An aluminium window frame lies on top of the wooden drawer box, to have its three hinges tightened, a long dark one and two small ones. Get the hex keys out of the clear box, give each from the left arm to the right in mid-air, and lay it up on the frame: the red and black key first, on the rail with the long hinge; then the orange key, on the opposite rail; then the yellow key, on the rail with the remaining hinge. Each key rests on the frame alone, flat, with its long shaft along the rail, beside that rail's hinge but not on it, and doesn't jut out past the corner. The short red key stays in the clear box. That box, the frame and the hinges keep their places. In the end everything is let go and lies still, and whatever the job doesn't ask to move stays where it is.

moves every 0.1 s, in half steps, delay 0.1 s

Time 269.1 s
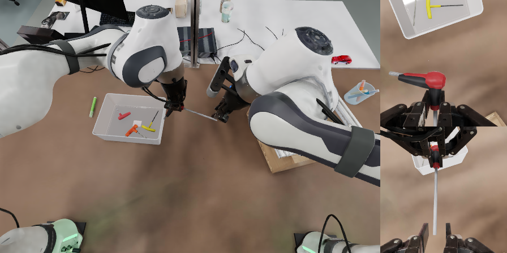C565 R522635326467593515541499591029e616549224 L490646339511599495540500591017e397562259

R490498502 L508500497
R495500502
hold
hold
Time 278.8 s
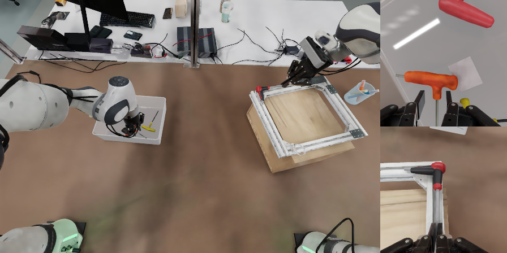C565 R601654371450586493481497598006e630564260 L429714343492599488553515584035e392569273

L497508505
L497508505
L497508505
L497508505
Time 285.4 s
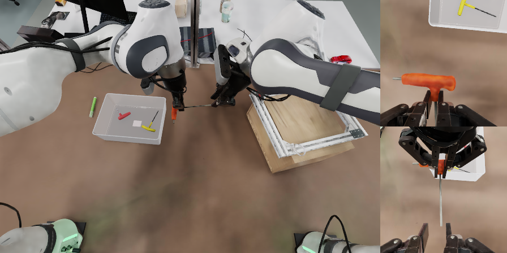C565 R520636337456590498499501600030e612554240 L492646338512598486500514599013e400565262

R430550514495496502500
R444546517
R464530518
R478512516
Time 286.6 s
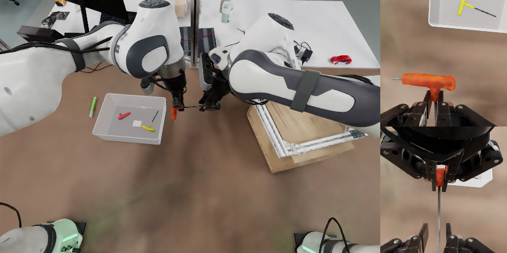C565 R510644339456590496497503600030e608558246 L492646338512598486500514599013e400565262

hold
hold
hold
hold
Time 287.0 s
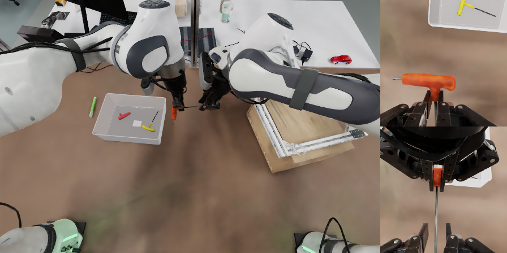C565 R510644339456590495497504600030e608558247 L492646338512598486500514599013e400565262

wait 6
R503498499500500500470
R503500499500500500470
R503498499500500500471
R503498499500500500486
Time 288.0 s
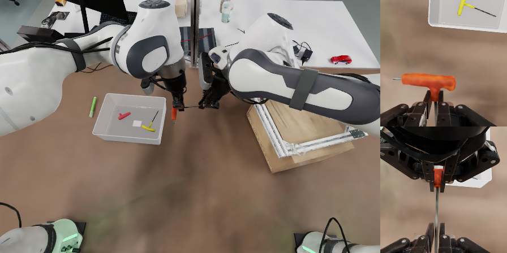C565 R510644339456590495497504600004e608558247 L492646339512598486500514599013e400565262

hold
hold
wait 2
L501498498500500500519
L501498498500500500519
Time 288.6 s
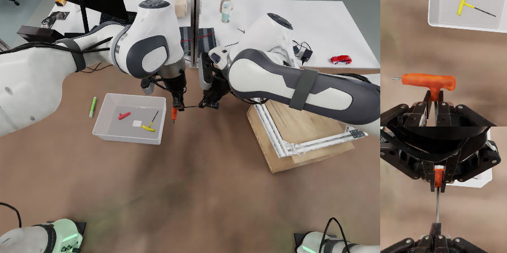C565 R510644339456590495497504600004e608558247 L492646339512598486500514599013e400565262

L501498498500500500519
L501498498500500500511
L500482500
L500466500
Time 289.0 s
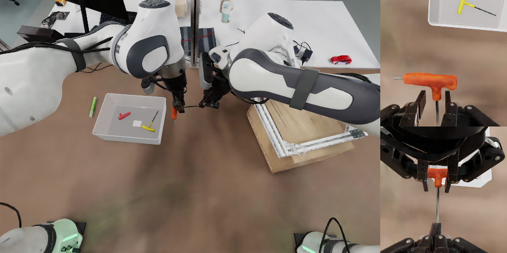C565 R510644339456590495497504600004e608558247 L492645339513598486501514599032e400565262

L487460504501514503500
L471464508500530504500
R517500497 L452504516503550508500
R535500497 L436544524507564513500
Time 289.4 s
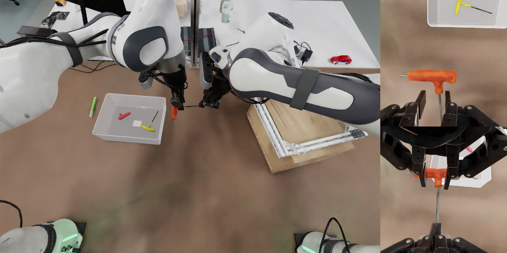C565 R510644339456590496497504600004e608558247 L491641339512598485510514599032e400566262

R579500499500498500496 L430578527509572513495
R617498499500494500496 L429596525510576512495
R655492495501492503496 L425604520510578512495
R676486493499492506496 L423602519513578509500
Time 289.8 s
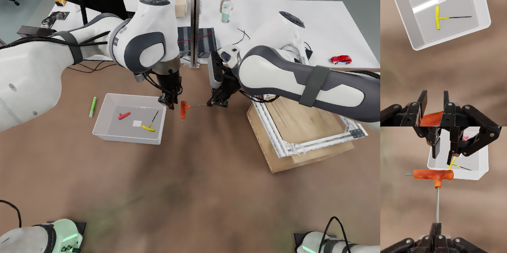C565 R521644341457590496497503600004e611556245 L482649343502599487544511589028e400567264

R686486486499492506496 L422596517514578507500
R685488484501492507496 L423590515515578505500
R679490483501492507496 L420586511515580505500
R674492485501492507496 L415582509515580505500
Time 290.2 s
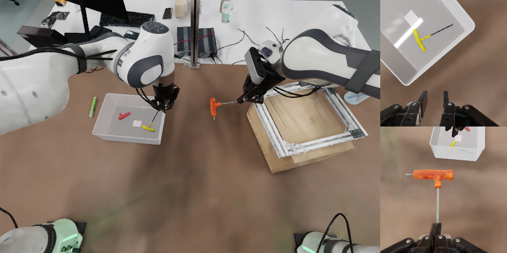C565 R551643343457590495494503600004e619552237 L473665348496600493576508565027e399567266

R670492487501490507496 L414580506514580503500
R668492491500490509496 L413578503515580501500
R667492493502490510496 L413578503516580499500
R665492496502492510496 L412578501516580499500
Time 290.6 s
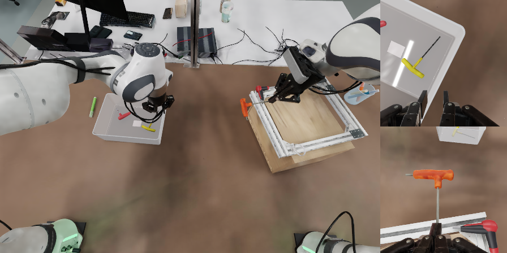C565 R580642343456590494490503600004e625550232 L464680353495600502596504529027e396566267

R666494487503492508496 L416578498514580498500
R665496480503490508496 L419578497513580497500
R659502455502490505496 L426576496511574496500
R655508433502490505496 L432576497511568496500
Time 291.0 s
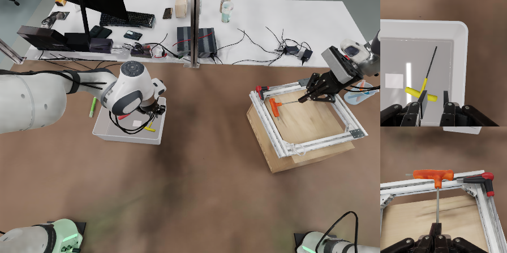C565 R611641341453588493488502599004e630549230 L452694356501600510599500484027e391566269

R642516401503488504496 L452572494508548497500
R628522379503488504496 L471568490505530498500
R603524366504490502496 L488546487504516500500
R583524363504490502496 L497526487504508502500
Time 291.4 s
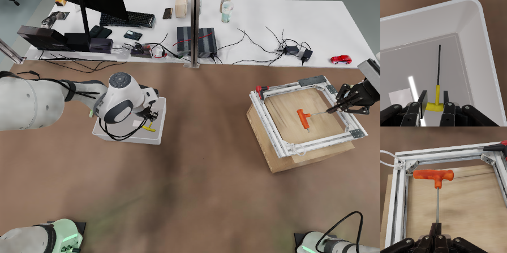C565 R634644327452587491484502599004e633548224 L447704357505599512594499466027e389567273

R551518385504492502496 L496508489504506502500
R530512410504492502496 L496500491
R510506445504494502496 L493498492
R501502471503494499496 L493498492
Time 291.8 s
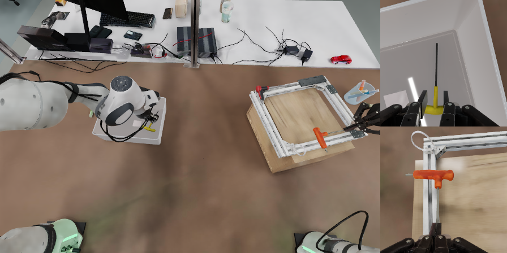C565 R642647312451587491483501599004e634547215 L447706356505599512594499465027e389568274

R500500487503494499496 L493500492
R501500494503494499496 L492498489
R502500496503494499496 L493498492
L494494495
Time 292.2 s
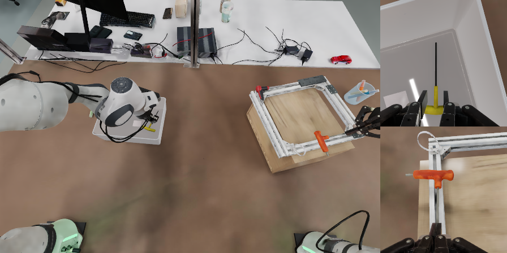C565 R642647311451587491482501598004e633547212 L447706356505599513593500463027e389568274

L495492497
L496492500
L497496501
hold
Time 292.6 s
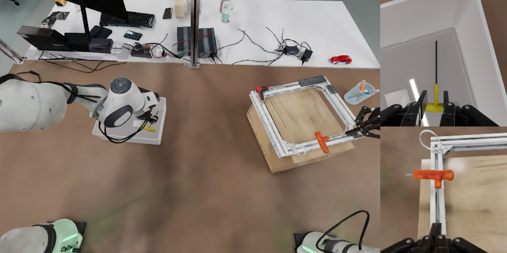C565 R642647311452587490480500598004e633547212 L447705355505599513593500463027e389568273

hold
hold
hold
hold
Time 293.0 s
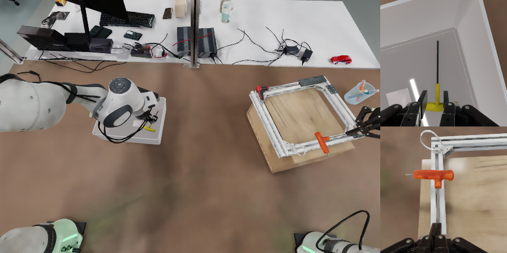C565 R642647310452587491480500598004e633547212 L446705355505599513593500464027e389567273

hold
hold
hold
hold
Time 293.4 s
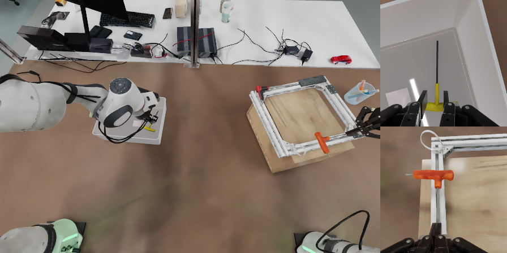C565 R642647310452587490480500598004e633547212 L446705355505599513593500464027e389568273

R498514504496500503496 L499514502497500496500
R500526504493502505496 L500526500496500494500
R499536506492502507496 L502542501496500494500
R501542512491502509496 L504556502497500492500
R502540514492502507496 L505556503497500492500
R502538519495502506496 L504550504496500494500
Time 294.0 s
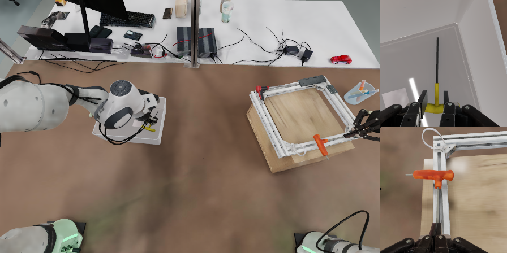C565 R642650309451586488480502598004e634547213 L446709354505599513593499464027e389569274

R501528521496502507496 L504534506
R500520522499502506496 L504518509
R501514525502502505496 L507508513
R501510525502502505496 L506504514
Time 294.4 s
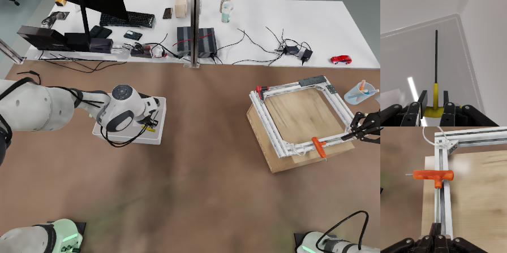C565 R642653308450586486480505598004e634547216 L445714353506599511593499464027e390571276

R501510525502502505496 L506504514
R501510525502504505496 L507504513
R502510523 L508504511
R504508520 L508506506
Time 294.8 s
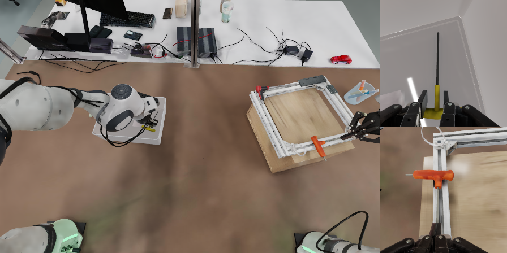C565 R641653309449585487480503598004e634547217 L445714354506599512594498465027e390571277

R502504514 L510506503
R500500509 L507504499
L505504498
L504504497
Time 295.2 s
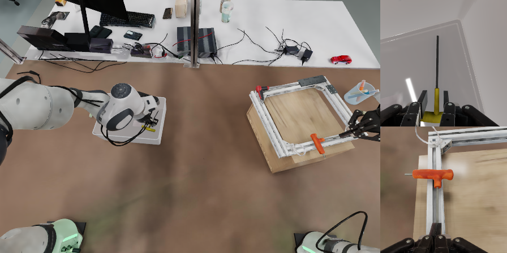C565 R642654312448584487481503598004e635547219 L446714355508599511593497465027e389572278

R497498496 L504504497
R498498495 L504504497
R498498495 L504504497
R498498495 L504504497
R498498495 L504504497
R498498495 L504504497
R498498495 L504504497
R498498495 L503504499
R498498495 L503504499
R498498495500500500526 L504504497500500500473
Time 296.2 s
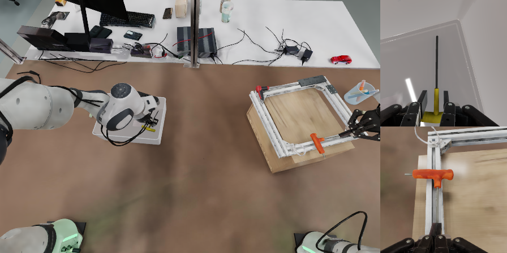C565 R642654312448584487481503598004e635547220 L446714355508599511593497464028e389572278

R498498495500500500526 L503504499500500500473
R498498495500500500526 L504504497500500500473
R498498495500500500514 L500498496500500500489
R498498495 L497498496500500500493
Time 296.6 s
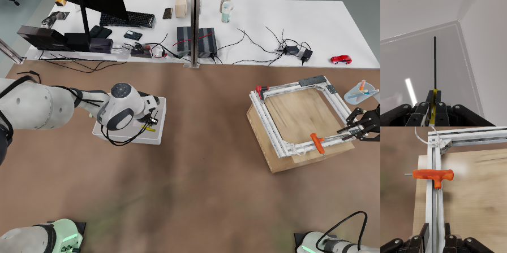C565 R642654312448584487481503598029e635547220 L446714356508599511593497464007e389572278

R499496497 L497498496500500500493
R499478497 L496488494500500500493
R499462497 L495478493
R476430503500502500500 L491450491
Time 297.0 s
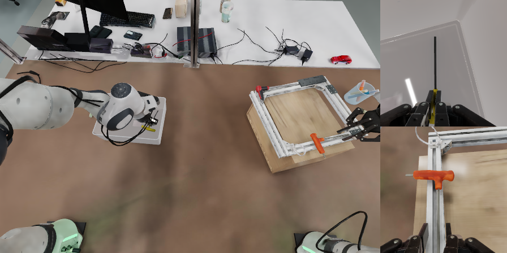C565 R641654311448584487481503598030e635547218 L446714355508599511593496464007e389572278

R453404510498506499500 L483424489
R403408523498512499500 L471380486504514502493
R361422531499514497500 L459346479504528502493
R330452535499516497500 L448322469505546503493
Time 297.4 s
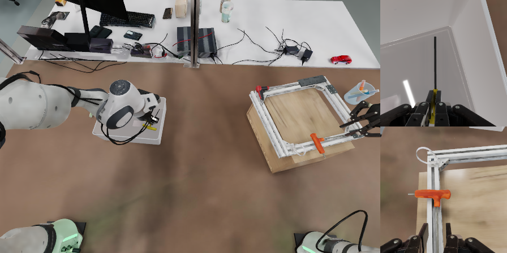C565 R631640313447584490484502599030e633547212 L449706356512599511591494459007e386568274

R317478535499518497500 L442314460505556503493
R316498537501520498500 L450316452507562504493
R319506539501520498500 L464324446507564504493
R324506539500520500500 L498340443507564504493
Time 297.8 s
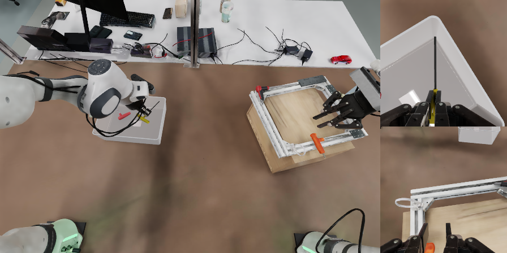C565 R605636317446584493490502599030e630547207 L447683355517598510576493435007e379559264

R323504541502520501500 L524354443507564504493
R322502542502520501500 L555374445507566504493
R321504544500520500500 L575388453505566503493
R319508548500520500500 L592404459504566502493
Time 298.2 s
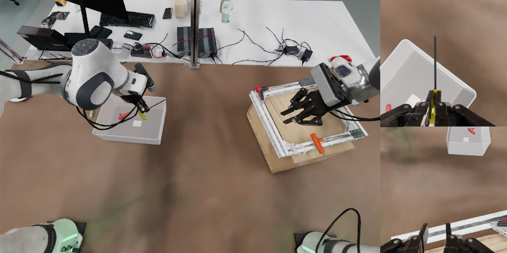C565 R578635321446584499499501600030e627547207 L455663348522597507549495413007e377553254

R316510555499520502500 L605418465503564499493
R309512563497518501500 L615432471501564498493
R305512567496518503500 L625446474501564498493
R313512569496516504500 L617460481498560499493
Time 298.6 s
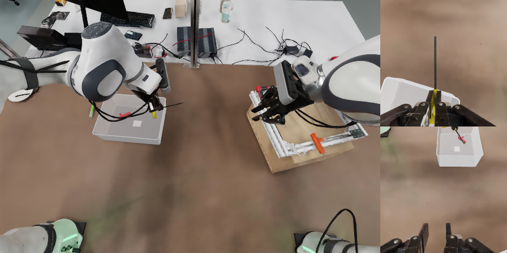C565 R548634325447585506509498600030e623547212 L476650341526597500511497401007e381555255

R325514566496514504500 L605468488500554500493
R364514561496512503500 L573478497501540503493
R394514554497508501500 L547482504502530505493
R435514545497506501500 L517488506503518508493
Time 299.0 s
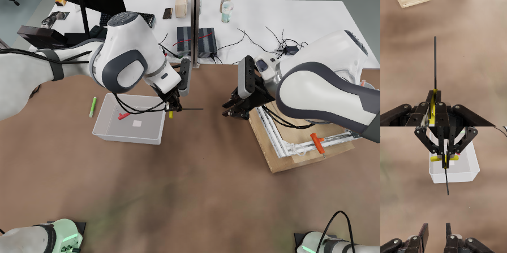C565 R526634329446584509515499599030e619548222 L492646338529595491487495401007e385559263

R461512537 L498488508504510509493
R478512531 L487490507506504510493
R484510528 L482490504505502512493
R485512526 L479490501505500512493
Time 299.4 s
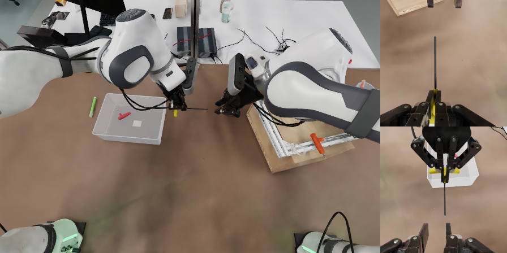C565 R523634331445583509516500599030e618549225 L494646339530595490483495402007e386561266

R486512524 L479490501505500512493
R485512521 L484492501504500509493
R487512516 L487494500504498506493
R494508512 L489496499502496505493
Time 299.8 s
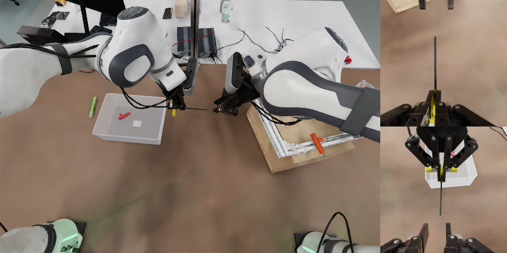C565 R522636333446584509517500599030e617549228 L493646339526596491481496402007e387561265

R499502506 L491496500503496504493
R504496500 L492496498
R504494496 L494496499
R504496493 L495498497
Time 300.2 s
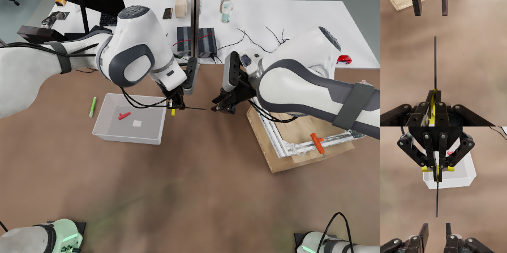C565 R521636335446583509517500599030e616550230 L492645339525597492482496402007e387561265

R505496491 L495502497
R505496491 L497504496
R506496492 L497506496
R506498492 L499504497
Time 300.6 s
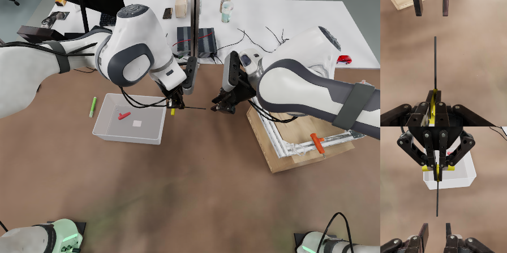C565 R521636335446583509517500599030e616550230 L492645339525597492483497402007e387561264

R506498492
R506498492
R506498492
R505500494
